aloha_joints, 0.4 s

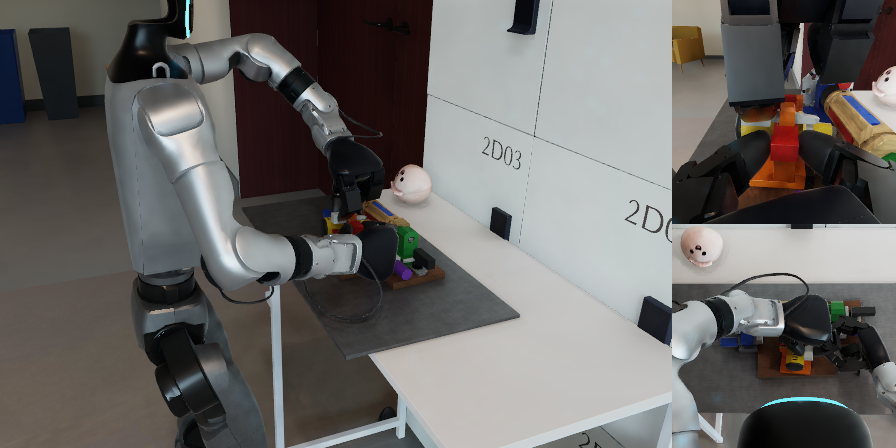R joints -14 -36 39 7 35 0 -11, 298 -37 81, 3 100 -6, 100 -3 2, 17, tips -14 74 125, -15 99 124, -50 44 59. L joints -95 29 -124 21 0 -28 27, 283 -9 98, -12 1 -99, -7 -100 0, 13, tips 7 73 122, 9 93 127, 46 41 54. Camera -90 -920 514, 34 85 -40, 93 -37 1
[-1.666, 0.514, -2.167, 0.369, -0.007, -0.485, 0.470, 0.14, 0.007, 0.073, 0.122, 0.009, 0.093, 0.127, 0.046, 0.041, 0.054, -0.240, -0.632, 0.675, 0.118, 0.605, 0.003, -0.192, 0.17, -0.014, 0.074, 0.125, -0.015, 0.099, 0.124, -0.050, 0.044, 0.059]

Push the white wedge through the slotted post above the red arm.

[-1.672, 0.530, -2.169, 0.314, -0.005, -0.422, 0.471, 0.23, 0.007, 0.072, 0.122, 0.009, 0.093, 0.127, 0.046, 0.041, 0.054, -0.239, -0.633, 0.678, 0.118, 0.605, 0.002, -0.181, 0.00, -0.014, 0.074, 0.125, -0.015, 0.099, 0.124, -0.050, 0.044, 0.058]
